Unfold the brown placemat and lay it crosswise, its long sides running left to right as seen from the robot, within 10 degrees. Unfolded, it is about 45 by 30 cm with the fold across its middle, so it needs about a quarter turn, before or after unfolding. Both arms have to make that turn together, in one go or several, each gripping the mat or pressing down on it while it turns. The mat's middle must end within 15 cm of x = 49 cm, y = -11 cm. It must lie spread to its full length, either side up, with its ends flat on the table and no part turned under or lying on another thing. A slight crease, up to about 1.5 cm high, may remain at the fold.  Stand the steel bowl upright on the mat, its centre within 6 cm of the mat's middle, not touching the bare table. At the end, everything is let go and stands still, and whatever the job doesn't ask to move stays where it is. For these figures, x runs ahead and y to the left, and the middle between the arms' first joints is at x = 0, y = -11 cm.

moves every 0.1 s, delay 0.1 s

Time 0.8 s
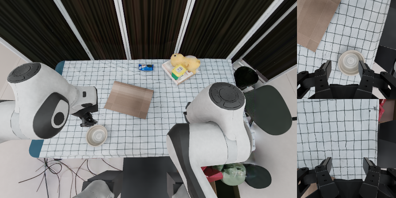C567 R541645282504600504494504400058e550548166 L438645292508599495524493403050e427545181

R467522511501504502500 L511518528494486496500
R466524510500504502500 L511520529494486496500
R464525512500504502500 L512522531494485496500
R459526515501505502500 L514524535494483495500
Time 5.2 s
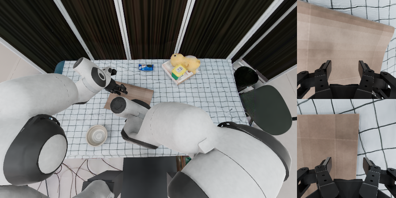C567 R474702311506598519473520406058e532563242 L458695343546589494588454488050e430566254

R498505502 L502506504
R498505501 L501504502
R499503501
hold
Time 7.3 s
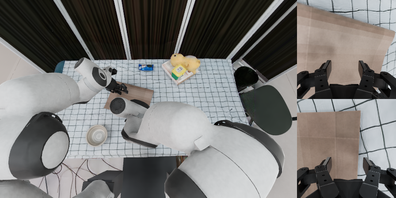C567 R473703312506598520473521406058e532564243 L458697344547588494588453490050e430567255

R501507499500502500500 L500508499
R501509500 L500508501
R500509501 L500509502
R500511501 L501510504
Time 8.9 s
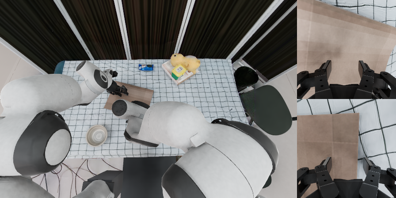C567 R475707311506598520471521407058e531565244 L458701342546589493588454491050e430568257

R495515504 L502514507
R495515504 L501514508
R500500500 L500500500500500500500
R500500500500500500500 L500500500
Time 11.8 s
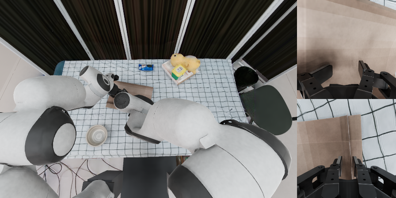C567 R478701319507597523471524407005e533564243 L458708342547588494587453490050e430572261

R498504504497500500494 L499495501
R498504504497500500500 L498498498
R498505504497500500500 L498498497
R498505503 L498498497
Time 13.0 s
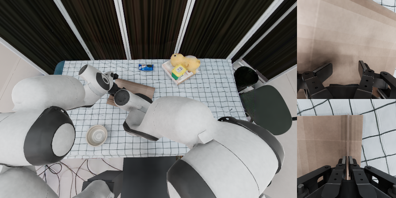C567 R478703320507598520471521407005e533565245 L458707343547588495587453490050e429572260

R499498499 L500500496
R500498500 L500501496
R500498500 L500501497
R500498500 L501501499
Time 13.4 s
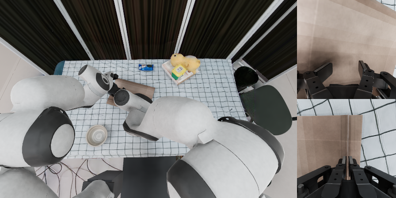C567 R478702320507598520471521407005e533565245 L458707342547588494588453490050e429571260

R500498500
R500498500
R500498500
R500498500
R500498500
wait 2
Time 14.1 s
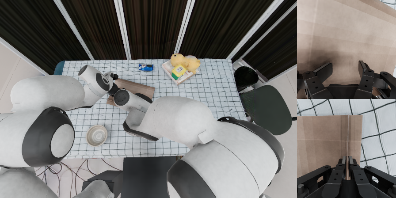C567 R478702321507598520471521407005e533565245 L458707342547588494588453490050e429571260

hold
hold
hold
hold
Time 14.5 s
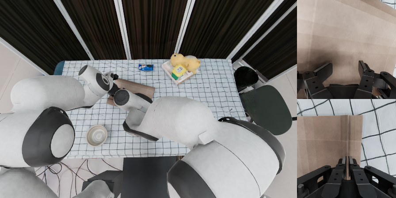C567 R478702321507598520471521407005e533565245 L458707342547588494588453490050e429571260

hold
hold
hold
R504501498500498500496 L501500500
R507501498500497500496 L503500498
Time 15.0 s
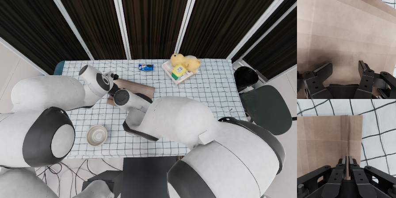C567 R478702321507598520471521407005e534565245 L458707342547588494588453490050e430571260

R518501497500491500496 L510500493500498500500
R528500497500487500496 L517500487500496500500
R542500497500481500496 L525500480500493500500
R552499497500478500496 L532499476501491500500
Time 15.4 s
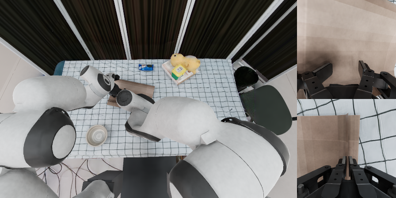C567 R482702320504598520481521404004e536564245 L462708340547588494587452490050e431571259

R542499497500483500496 L525498480501492501500
R542499496500483499496 L525496479501491501500
R541499496500480499496 L524495479500490501500
R543499496500477499496 L527495478500489500500
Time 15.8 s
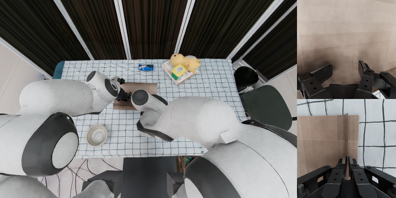C567 R495702321499598520502520402004e544562244 L472709333547588497588453495050e435568256

R547499497499475499496 L531495476500489500500
R549499498499475499496 L534496476501489500500
R548499499499475500496 L535496476501489501500
R545499500499475500496 L534496476500489501500
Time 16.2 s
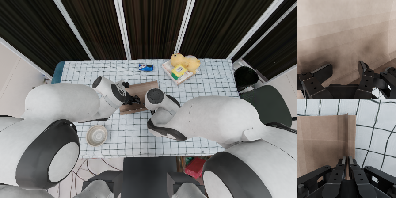C567 R509702322495598519527520406004e553561243 L483708327548588501588452502050e438566254

R542499501499476500496 L534496477500490501500
R539500502499476500496 L533496478500490501500
R536500503499476500496 L533496480500489501500
R534502503499476501496 L533496481500489501500
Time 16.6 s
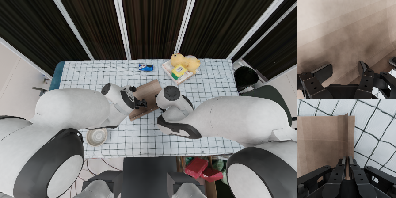C567 R520701323492598518547520414005e562560242 L492708321548588503588452507050e442565252

R532504504498476501496 L534496481500489501500
R530505505497477501496 L534496482500489501500
R529506507497477501496 L535497483500489501500
R526505510498476502496 L536497485500490501500
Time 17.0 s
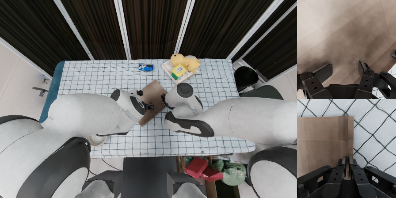C567 R531701324489598515567518428005e571561240 L504708315547588507587453513050e447565250

R525505513498476502496 L536498486500490500500
R523504515498476502496 L537500487500489500500
R522504516498477502496 L538501489500489500500
R521503517498477503496 L540503491500489500500
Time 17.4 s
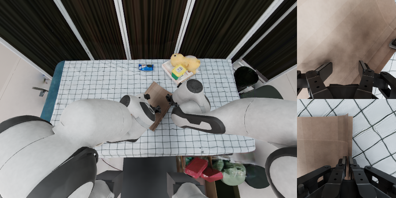C567 R540701325488599511583516447004e579564240 L515706310546588510586453519050e451565248

R520503518498477503496 L542505493499489500500
R520502518498477503496 L543507496499489500500
R519502518499476503496 L544508497499489500500
R518502517499476503496 L545509498499488500500
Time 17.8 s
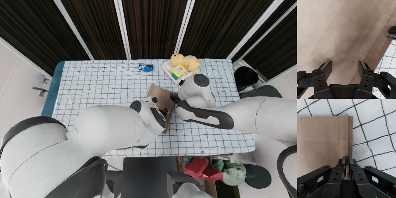C567 R546701328486599506594515469005e586567240 L526705305545588513585453524050e456565247

R518502516499476503496 L545510499500488499500
R500500500500500500496 L500500500500500500500
R500500500500500500496 L500500500
R498500498 L492501501
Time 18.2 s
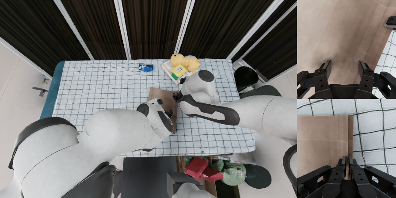C567 R549702330484599503597516481004e590569240 L531705303545588514585453524050e459566246

L491500502
L491500502
Re497497499 L492500502
Re497497499 L492499502
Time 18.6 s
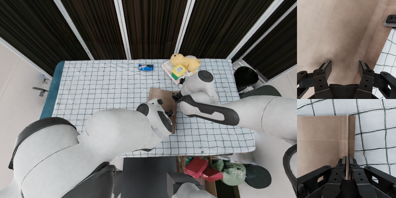C567 R548701330484599503597516482004e590569240 L531705303545588514585453524050e459566246

L492499502
L492499502
L493499502
L495499502
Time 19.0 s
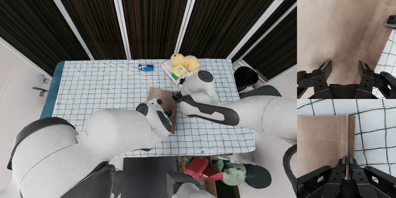C567 R548702329484599503597516481004e590569240 L529705304545589513585454524050e458566246

L498499502
R502499500
R502499500 L502499500
L502499500
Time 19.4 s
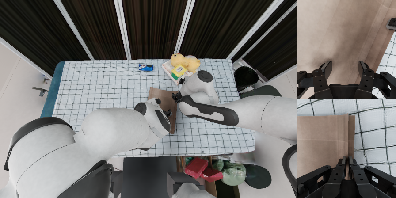C567 R548701329485599503597516480004e589569240 L528705304545589513585453524050e458566246

L502499500
L502499500
L502500500
hold
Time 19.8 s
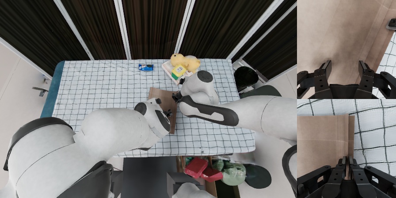C567 R549701329485599503597515480004e589569240 L528705304545588513585453523050e458566246

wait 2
R502501503500497501496 L506499500500498500500
R505502505500495501496 L511498501499497500500
R509502508500491501496 L520498501499494500500
R513502512500487502496 L528498502499492499500
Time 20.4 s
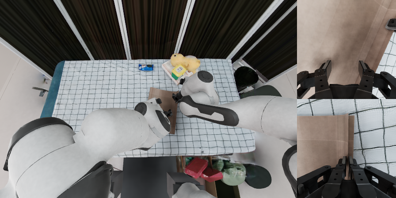C567 R550702329486599503598515484004e589569240 L530704304545589513585453525050e459566245

R514501513499486502496 L532499503500491500500
R513501514499487502496 L533500505500491500500
R507501513499491503496 L514494504500494500492
R500500511499494504496 L494487503500497500492
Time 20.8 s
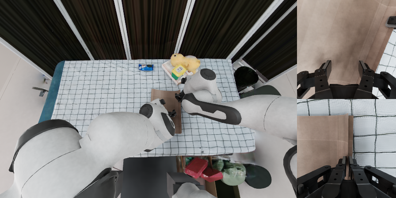C567 R555701331488599502599512494004e590569240 L536703302544588515584453529049e460565244

R496499509499496505496 L476480502501499500493
R495500507499497505496 L475480502
R494496507499498504496 L469473496500501499500
R494493506499498504496 L467469491
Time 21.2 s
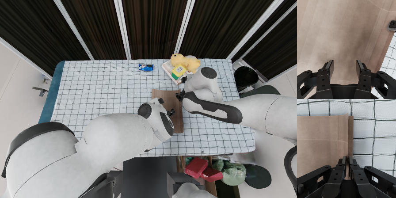C567 R555700331487599502599513496004e590569239 L529699304543589516584454529042e457561240

R494490506499498504496 L463465488499503498500
R495491506499498504496 L471471489499503499500
R494486505499499503496 L469472488499503499500
R493482505498499503496 L466473487499503499500
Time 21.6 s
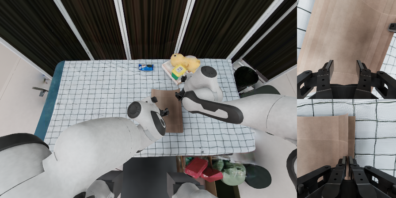C567 R553697332487599502599513496004e590568239 L519692302544589515584454527042e451555233

R491477505498499502496 L461473486499504499500
R493480504 L469478489499503499500
R491479503 L466481489499503499500
R489479502 L463484489499503498500
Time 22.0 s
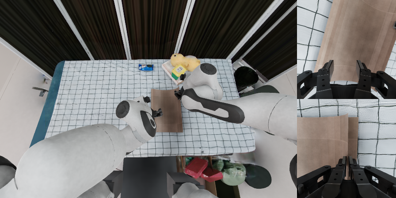C567 R551693333488599502599512497004e589567238 L509687300544589513585454524042e446550226

R486477502 L458486488499504498500
R489481501 L467488490499503498500
R488481501 L466488490500503498500
R486481501498501502496 L465489490500503498500
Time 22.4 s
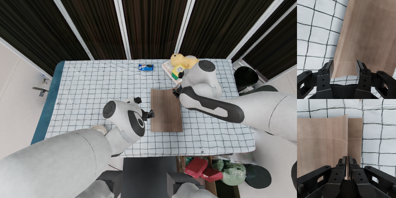C567 R548689333488599502599512498004e587565237 L498686298544589512586454522042e442548222

R483480501 L460491489500504498500
R486483501 L469491491500503498500
R485483501 L466491491500503498500
R484484501498502501496 L465491491500503498500
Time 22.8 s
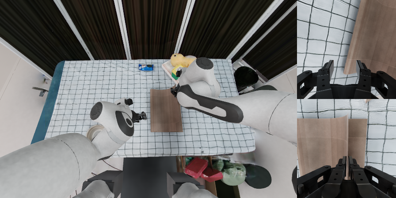C567 R544685333488599502599512499004e585563236 L486686295544589510587454519042e438546217

R480483501498502501496e489493498 L460491490500504498500
R483485501498502501496 L469491492500503497500
R481485501498502501496 L467491492500502497500
R481484502498503501496 L466491491501503497500
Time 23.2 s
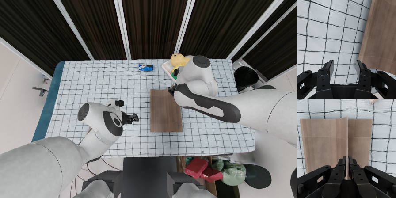C567 R540683333488599502599512499004e583562236 L476686293545589509587454518042e435545214

R478484502498503501496 L461491490501503498500
R482486502498503501496 L470491493501503498500
R480486502498502501496 L468490493500503497500
R479486503498502501496 L466490492501503497500
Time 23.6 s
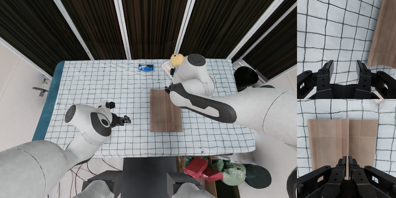C567 R535680333490599502599510498004e580561235 L465686290545589507588455515042e432544210

R476485503498502502496 L460490492501503497500
R480487503498502502496 L469491494501502497500
R479487503498503502496 L468490493501502497500
R479487503498503501496 L466490493501503497500
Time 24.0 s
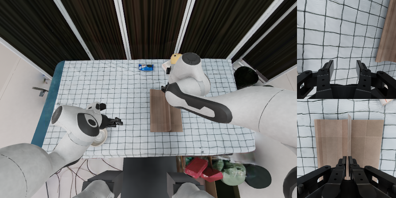C567 R530678333490599502600510499004e577560236 L452686288546589505588454512042e429544208

R476487503498503501496 L461491492501504498500
R480488503498502502496 L470491495501502497500
R479488503497502502496 L468491495501502497500
R478488503497502502496 L466491494501503497500
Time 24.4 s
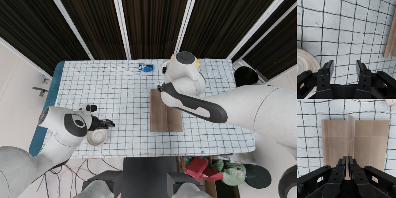C567 R525677333491600503600509499004e575560237 L442686286546589504588454510042e427544206

R476488504497503501496 L460491493502503498500
R479489503498503502496 L469491496502502498500
R478490503498503502496 L467491496502502497500
R478491503498502502496 L466491496502503497500
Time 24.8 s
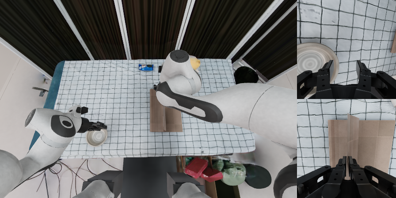C567 R519675333491600503600509498004e573560238 L430686282546589502588454507042e425544205

R476491504498502501496 L460491496502503498500
R480491504497502501496 L468490500502502498500
R479492504497502501496 L466489502502502498500
R479493504497502501496 L463490502501503497500
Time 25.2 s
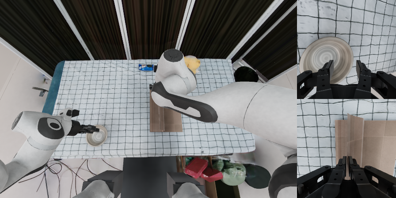C567 R514674333492600502600508498004e571560238 L420686279546589501589454505042e423544205

R477494505498503501496 L457491501501503497500
R481496504498503502496 L465492503501502498500
R480497505498502501496 L463498503501502498500
R481497505497502501496 L465503502500503498500
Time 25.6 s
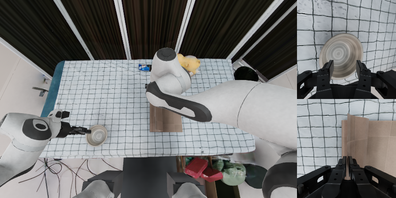C567 R508672333493600503600507498004e569560240 L409684277547588502588453502042e421544205

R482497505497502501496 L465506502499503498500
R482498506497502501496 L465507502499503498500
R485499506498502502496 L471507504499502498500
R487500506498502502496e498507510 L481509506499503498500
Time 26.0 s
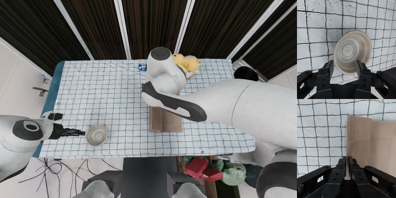C567 R504672333494600503600506498004e567560240 L401686275547588501588453500042e419544208

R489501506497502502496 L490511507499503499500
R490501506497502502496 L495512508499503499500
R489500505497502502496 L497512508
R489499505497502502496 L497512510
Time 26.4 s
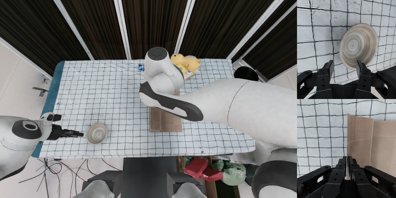C567 R503672333494600503600506498004e565560241 L401688274548588498588452499042e418545211

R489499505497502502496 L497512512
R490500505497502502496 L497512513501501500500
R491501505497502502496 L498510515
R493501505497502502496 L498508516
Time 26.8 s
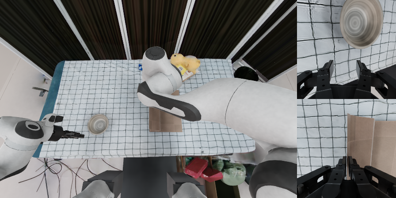C567 R501671334495600503600506497004e565560241 L401691273548588496588452497042e417545213

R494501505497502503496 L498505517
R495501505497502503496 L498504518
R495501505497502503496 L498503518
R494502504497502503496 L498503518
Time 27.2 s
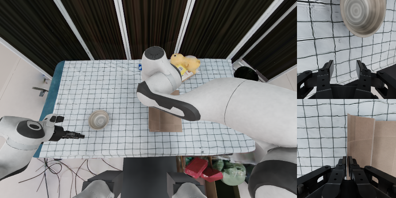C567 R501671334495600502600505497004e565561242 L401691273548588496588452497042e417546215

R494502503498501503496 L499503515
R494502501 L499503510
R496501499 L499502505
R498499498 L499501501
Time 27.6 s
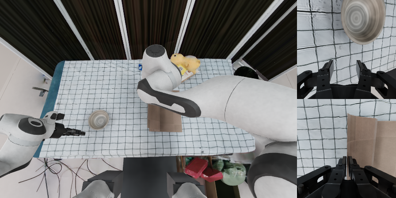C567 R500672335492600501600508495004e566562244 L401692277548588497588452497042e417546217

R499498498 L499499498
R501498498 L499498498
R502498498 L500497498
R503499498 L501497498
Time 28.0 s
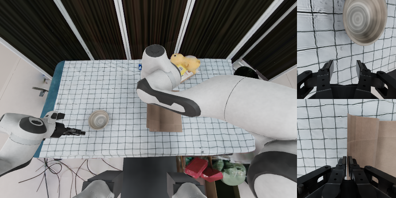C567 R499672335491600501600509496004e566563244 L400693277548588498588452497042e416547218

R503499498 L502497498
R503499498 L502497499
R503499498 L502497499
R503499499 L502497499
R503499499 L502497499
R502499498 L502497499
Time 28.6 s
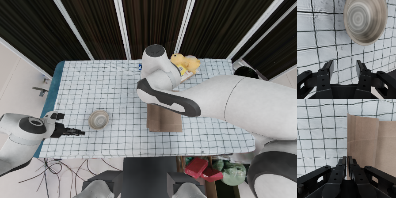C567 R499672335491600500600509496004e566563244 L400693277548588498588452497042e416546218

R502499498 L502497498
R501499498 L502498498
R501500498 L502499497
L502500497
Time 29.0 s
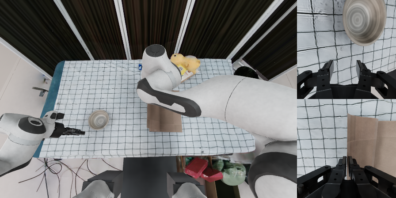C567 R499672335492600501600508496004e566562244 L400692278548588498588452497042e417546218

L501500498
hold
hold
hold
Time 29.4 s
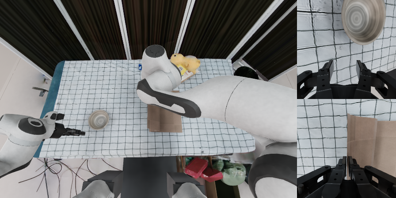C567 R500672334493600501600507496004e566562243 L400692277548588498588452497042e417546217

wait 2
R486501502500500500496 L498499508
R474502502500500499496 L497498516
R460504502 L496497526
R450507505500500498496 L495496534
